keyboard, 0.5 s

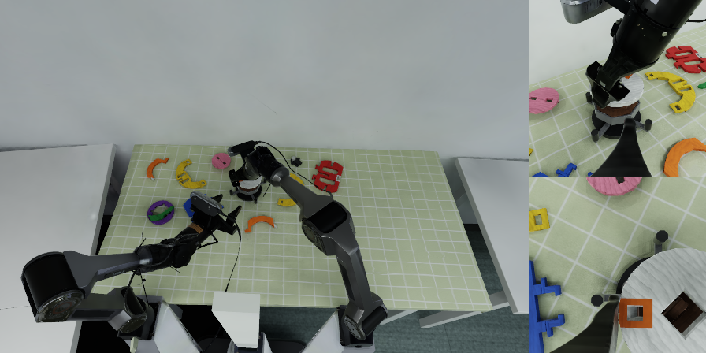R -37 848 567, -16 91 37, 92 0 40, 89. L -89 771 415, 51 34 79, 84 1 -54, 61. Camera 944, 2 83 55, 100 -2 0

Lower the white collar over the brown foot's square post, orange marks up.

R> f10 s2 x40 L> x1
